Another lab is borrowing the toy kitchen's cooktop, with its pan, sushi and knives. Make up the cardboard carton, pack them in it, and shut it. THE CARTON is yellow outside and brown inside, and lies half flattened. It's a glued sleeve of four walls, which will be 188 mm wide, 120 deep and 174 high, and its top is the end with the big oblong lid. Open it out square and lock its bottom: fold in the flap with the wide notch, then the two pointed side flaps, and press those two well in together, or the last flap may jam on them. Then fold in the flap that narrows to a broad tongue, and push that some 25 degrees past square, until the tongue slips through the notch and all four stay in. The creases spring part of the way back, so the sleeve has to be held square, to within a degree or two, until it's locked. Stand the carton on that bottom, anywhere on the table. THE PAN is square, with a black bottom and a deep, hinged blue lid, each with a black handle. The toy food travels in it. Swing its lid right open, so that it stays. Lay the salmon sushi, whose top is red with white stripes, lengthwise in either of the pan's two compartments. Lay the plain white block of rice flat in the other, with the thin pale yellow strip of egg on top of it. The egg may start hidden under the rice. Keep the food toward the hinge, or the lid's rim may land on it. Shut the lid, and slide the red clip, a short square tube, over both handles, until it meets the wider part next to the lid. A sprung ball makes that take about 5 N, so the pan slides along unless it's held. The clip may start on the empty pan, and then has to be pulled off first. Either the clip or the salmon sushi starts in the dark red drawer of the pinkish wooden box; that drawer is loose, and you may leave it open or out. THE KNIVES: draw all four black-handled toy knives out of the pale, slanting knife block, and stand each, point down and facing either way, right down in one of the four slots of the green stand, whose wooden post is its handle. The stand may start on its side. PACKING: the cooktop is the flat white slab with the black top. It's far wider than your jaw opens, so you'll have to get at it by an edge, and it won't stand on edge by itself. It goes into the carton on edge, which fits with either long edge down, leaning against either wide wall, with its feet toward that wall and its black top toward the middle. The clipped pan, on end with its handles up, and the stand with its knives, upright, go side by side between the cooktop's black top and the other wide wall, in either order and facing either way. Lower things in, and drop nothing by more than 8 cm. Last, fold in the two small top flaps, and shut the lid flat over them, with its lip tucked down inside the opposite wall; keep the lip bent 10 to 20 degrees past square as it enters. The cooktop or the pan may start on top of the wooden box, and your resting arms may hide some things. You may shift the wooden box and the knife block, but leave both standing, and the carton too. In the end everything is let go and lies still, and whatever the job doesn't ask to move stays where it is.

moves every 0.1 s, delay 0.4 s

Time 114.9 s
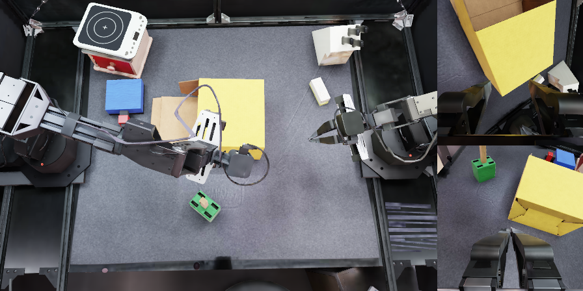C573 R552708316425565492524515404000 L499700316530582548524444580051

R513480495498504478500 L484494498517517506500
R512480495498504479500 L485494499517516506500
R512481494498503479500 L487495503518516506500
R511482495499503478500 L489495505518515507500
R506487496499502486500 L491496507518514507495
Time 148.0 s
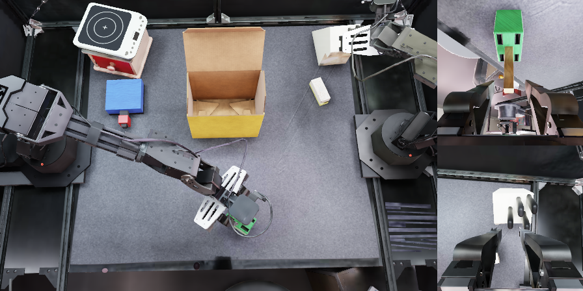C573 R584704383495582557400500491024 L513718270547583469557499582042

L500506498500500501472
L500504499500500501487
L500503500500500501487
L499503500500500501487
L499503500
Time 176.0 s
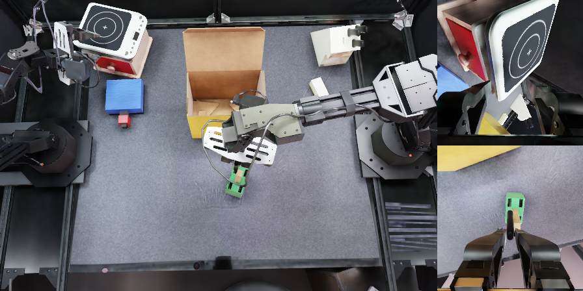C573 R507708302501600498404501529009 L418713385558558557515424563052

R500507501
R500508502
R500507501
R500509502
R500509503
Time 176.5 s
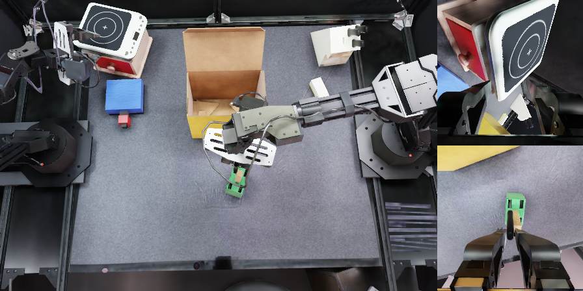C573 R507711302500600498404501529009 L418713385558558557515424563052

R500508502
R500509503
R501509503
R501509502
R500509502
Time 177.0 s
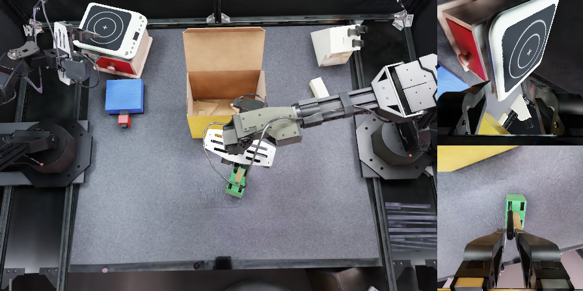C573 R507713303500600498404501530009 L418713385558558557515424563052

R501510501
R500509501
R500510501
R500510502
R500510502
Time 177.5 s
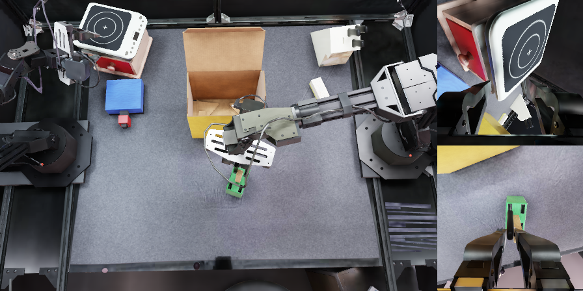C573 R507716303500600498405501530009 L418713385558558557515424563052

R500510501
R500511500
R500510501
R500511501
R500511501
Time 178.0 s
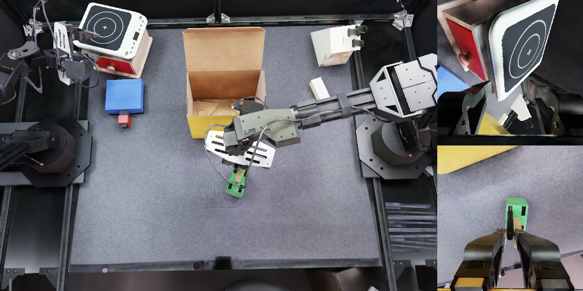C573 R507719304500600498405500530009 L418713385558558557515424563052

R500510501
R500508500
R501506501
R500504501
R500504501
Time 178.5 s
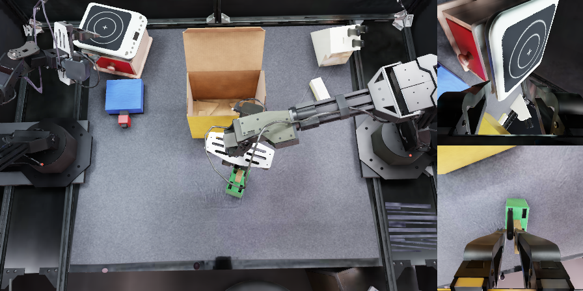C573 R507722304500600498405500530009 L418713385558558557515424563052

R500504500
R500503501
R500502501
hold
hold
hold
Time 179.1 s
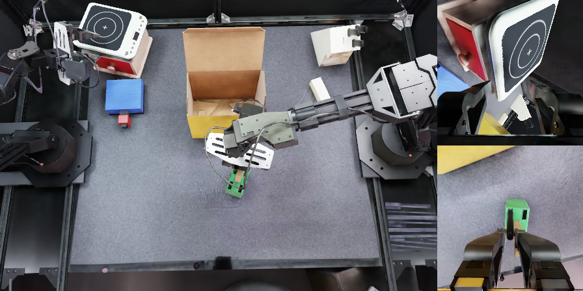C573 R507723304500600498404500530009 L418713385558558557515424563052

hold
hold
R500500500500499500514
R500501501500500499510
R500499500500500500507
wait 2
R499498500
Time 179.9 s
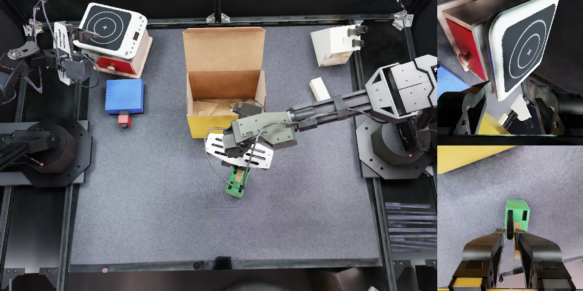C573 R507724304501600498404501529015 L418713385558558557515424563052

R499488500500500503500
R499477501499500505500
R508466506500495509500
R517461511501490510500
R527470516503488508500
R533479519504488506500
R537487520505488504500
R525491514503492503500
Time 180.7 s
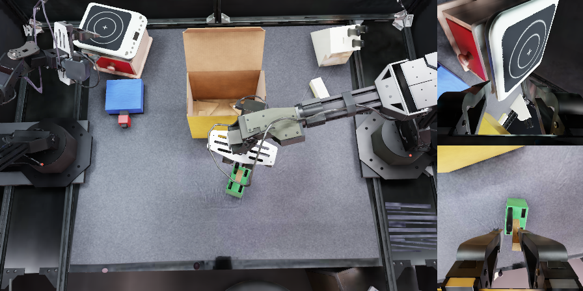C573 R509717305495600498403496525019 L418713385558558557515424563052

R525495515503492503500
R530496517504490503500
R536495520505489503500
R525498514503493502500
R525498515504493503500
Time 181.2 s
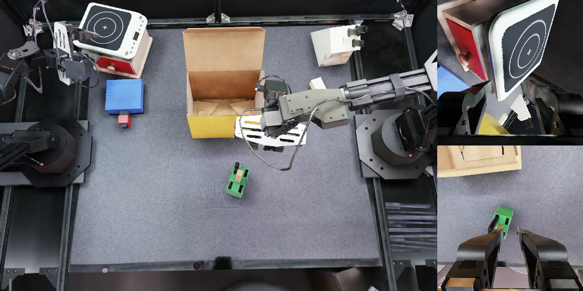C573 R521709312488599501401487507019 L418713385558558557515424563052

R530499516505491503500
R536498520506490504500
R525499515504493503500
R524500516504494504500
R528501518506493505500
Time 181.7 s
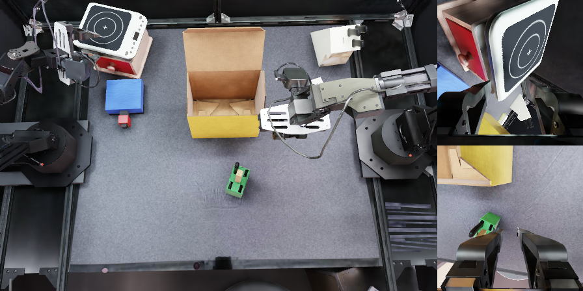C573 R533707319482598505402483493019 L418713385558558557515424563052

R534500522507492506500
R523501517505495503500
R523501518505497504500
R526502521507497505500
R531501526509497507500
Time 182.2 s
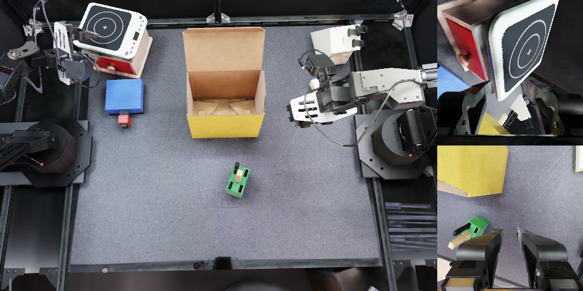C573 R546704327473596509405475479019 L418713385558558557515424563052

R521502519507498504500
R520503520508500503505
R523502524510500504505
R527500530512501506500
R528500532512504504500
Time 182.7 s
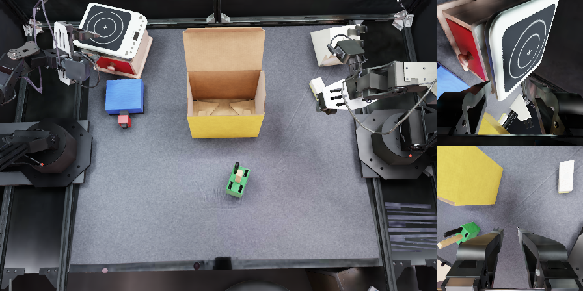C573 R557702336462591516410468471019 L418713385558558557515424563052

R528500533513506503500
R525501530512506501500
R525501531512507499500
R526501532512508497500
R525501530511508496500
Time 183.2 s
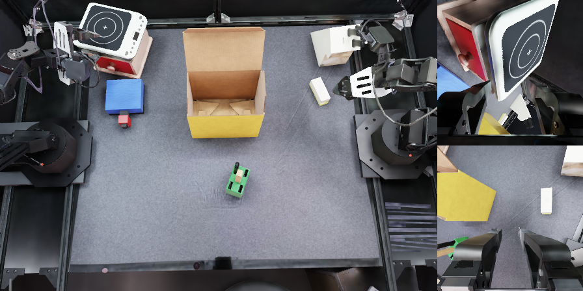C573 R568700347454583531413463467023 L418713385558558557515424563052

R525501530509509493500
R525503532508509490500
R523503529507509490500
R521506529504508488500
R517509527500506487500
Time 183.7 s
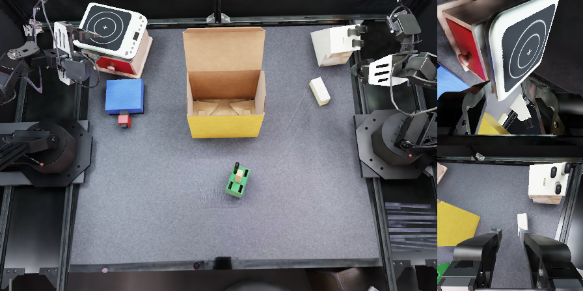C573 R580698361458575552410469470023 L418713385558558557515424563052

R516510526499506487500
R511506521499504491500
R504506516497502493500
R501509514495502494500
R498510512495501494500
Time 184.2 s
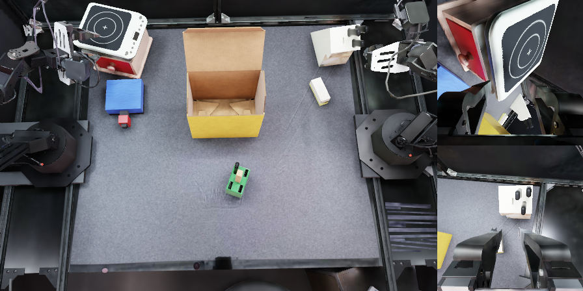C573 R590699373476574563403486480023 L418713385558558557515424563052

R497508511496501495500
R498508510496501496500
R498507510496501497500
R498507510496501497500
R498506509496501497500
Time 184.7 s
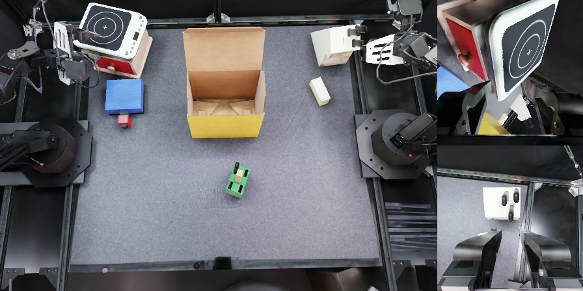C573 R593702378486579560401495484023 L418713385558558557515424563052

R498505507497500497500
R498503505
R498501504
R498501504
R498500504
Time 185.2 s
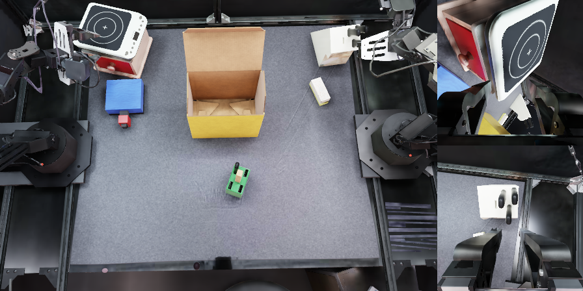C573 R593705380490582557401499485023 L418713385558558557515424563052

R497501504
R498501503
R499500502
hold
hold
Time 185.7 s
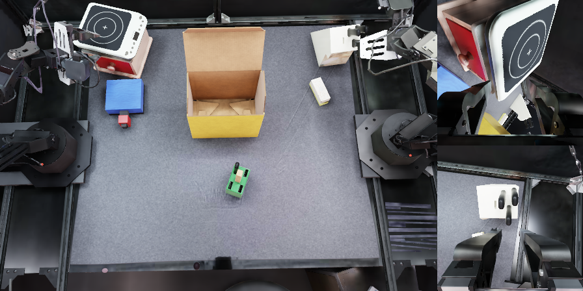C573 R592705381491582556401500485023 L418713385558558557515424563052

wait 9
R500504503
R499509506
R499514507
R501516506
R502514503
R502513502
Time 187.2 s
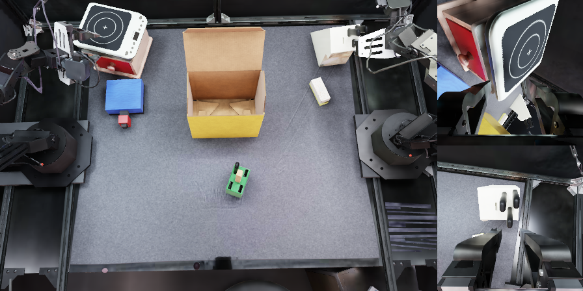C573 R592706382491582556401500485023 L418713385558558557515424563052

R502513501
R502514501
R503512500
R503512499
R502511500
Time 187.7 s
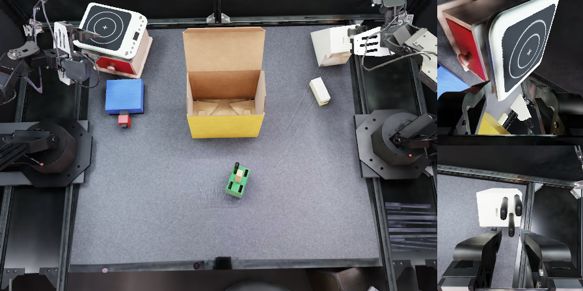C573 R591709386491582557401499485023 L418713385558558557515424563052

R503509499
R503507498
R503506497
R503505497
R503505497499500499477
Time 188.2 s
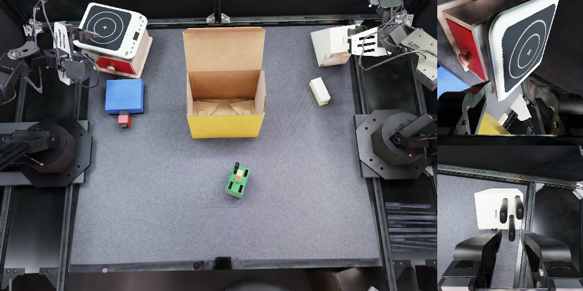C573 R590711387491582557401499485023 L418713385558558557515424563052

R503506497499500499477
R503505498499500500489
R502504498499500500492
R502504498499501500492
R502504498499500499492
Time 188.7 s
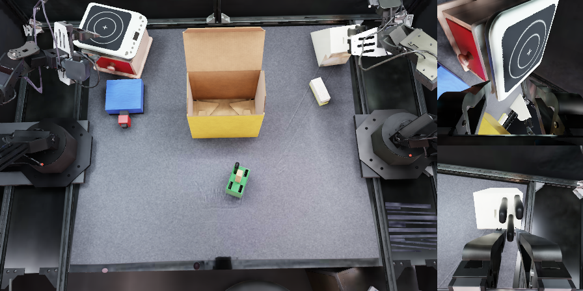C573 R590712387491582556401500485010 L418713385558558557515424563052

R502504498
R502503498
R502503498
R502502498
R502502498
R502503498
R502502498
R502502498
R502502498
R502502498
R502494492
R503485487
R503477483
R500470485
R500468485
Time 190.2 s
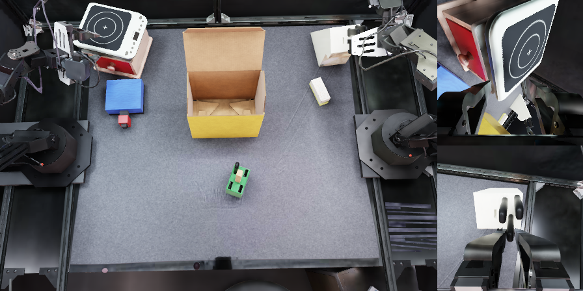C573 R591712387491582556401499484009 L418713385558558557515424563052

R499468486
R499467484501501502491
R498466483
R490470477499501504491
R481474472496502506491
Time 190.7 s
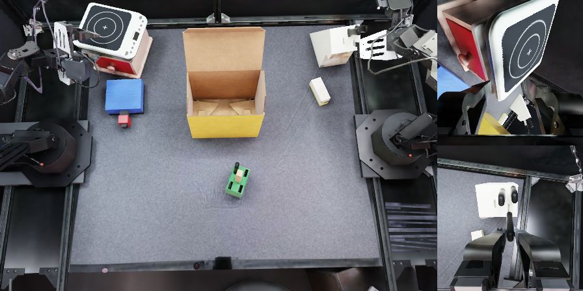C573 R593704379492584554401501485010 L418713385558558557515424563052

R478478472496501506491
R475483472496501507491
R473488472495502507491
R470491470495501507491
R479493480497500504491
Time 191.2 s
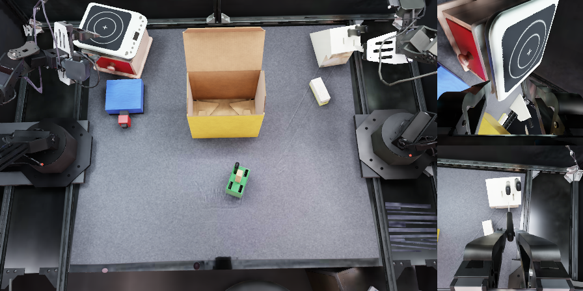C573 R590695369491585551401496489010 L418713385558558557515424563052

R478495480497500504491
R475495478496503506491
R468497472494502507491
R477497480496500505491
R477496480497500505491
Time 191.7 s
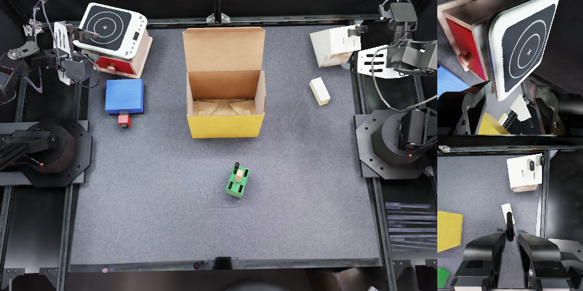C573 R580692357485588545401486493010 L418713385558558557515424563052

R473496476496502507491
R467497470495502508491
R476496479496500506491
R477496480496500505491
R473496477495502507491
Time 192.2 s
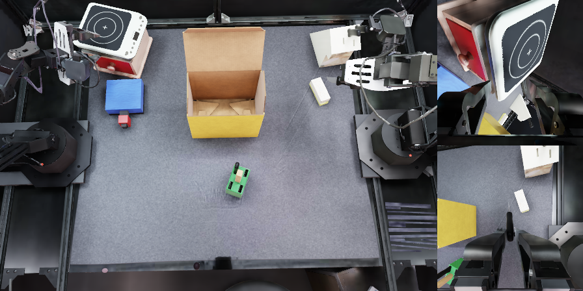C573 R571693348480590539402478499010 L418713385558558557515424563052

R467497470494502508491
R477496478496501506491
R477496478497501506491
R473496474496502508491
R467496469495501509491
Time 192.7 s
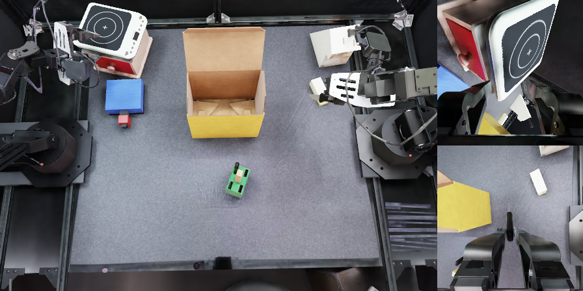C573 R560693337474591533405471505010 L418713385558558557515424563052

R476494478496500507491
R477495478496501507491
R473495475495502508491
R468496469495502509491
R477494478496501508491
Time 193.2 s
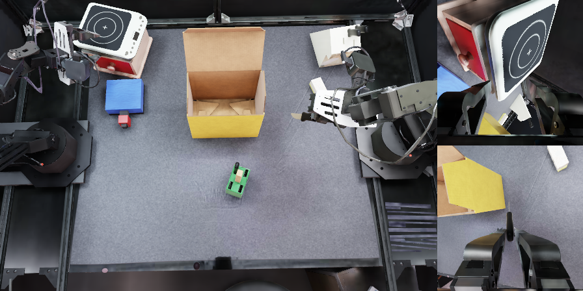C573 R550694326468590528408463511010 L418713385558558557515424563052

R477496478496500508491
R474497476496501508491
R472497473496501509491
R478496477496501508491
R484500483497500506491
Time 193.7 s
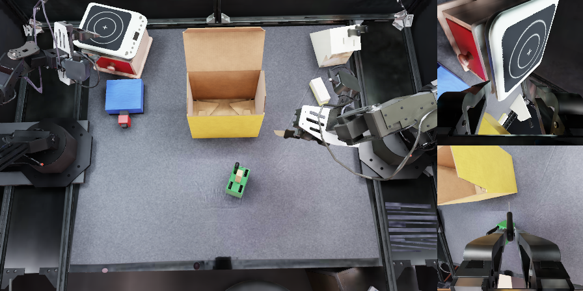C573 R540695316461589523412457517010 L418713385558558557515424563052

R488504488497500505491
R491506490498499504491
R494506492499500503491
R497506493500499503491
R498505494
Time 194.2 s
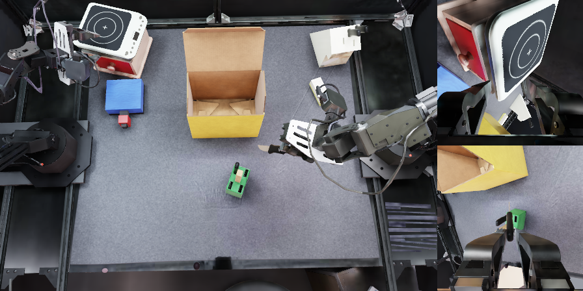C573 R531698308454587520416451523010 L418713385558558557515424563052

R498504494499499502491
R498504495
R498504495
R498502495499499502491
R499499496
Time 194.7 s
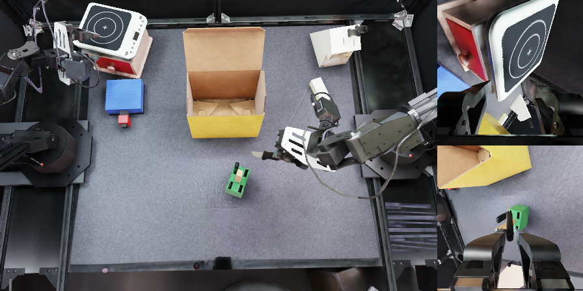C573 R528702306452585519418448524010 L418713385558558557515424563052

R500497498
R501496498
R501497498
R501497499
R501497499
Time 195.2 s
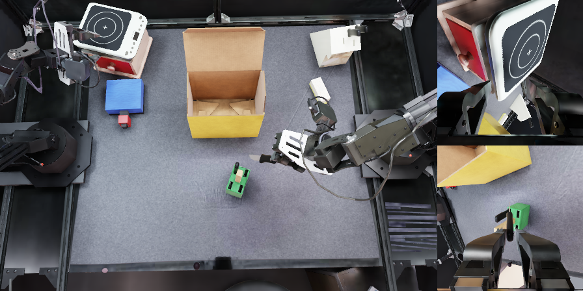C573 R527704305451585518418448525010 L418713385558558557515424563052

R501497500
R501498499
hold
hold
hold
hold
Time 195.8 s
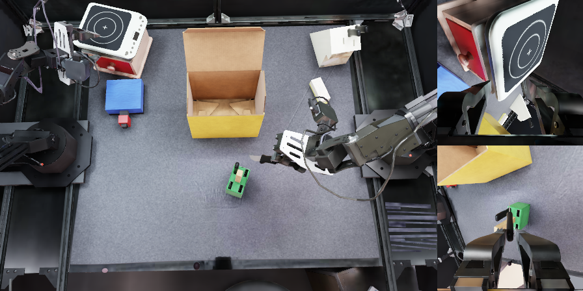C573 R528704304450585517419447524009 L418713385558558557515424563052

R494501502497500493492
R488502503494500485492
R481502506492502481492
R480501505491502480492
R480501503490502480492
R480500503490502480492
R479500502490501481492
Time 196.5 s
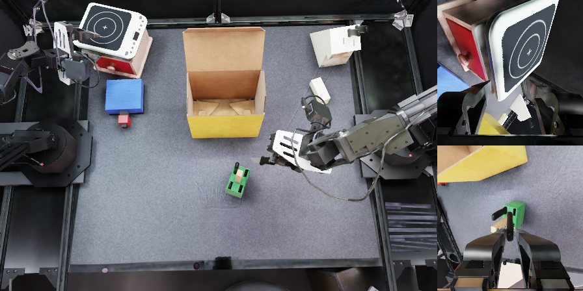C573 R526705304460590514413458524009 L418713385558558557515424563052

R480499502490501481492
R482497495493501487492
R487496490495501493492
R489495486497500498492
R491495486
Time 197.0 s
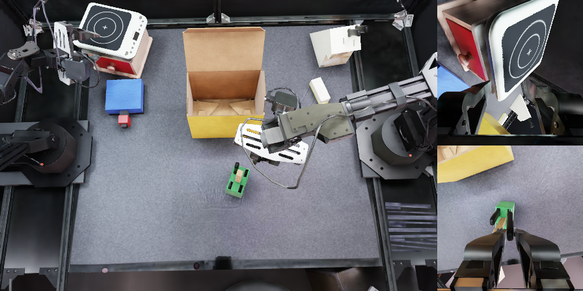C573 R519707305491600504405490528009 L418713385558558557515424563052

R493494488498500500492
R495497493
R497499496
R497501497
R497502497
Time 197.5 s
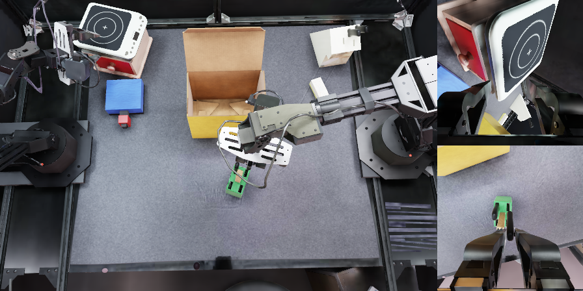C573 R515707302502600500404502529009 L418713385558558557515424563052

R498503498
R500506498
R500503498
R500501498
hold
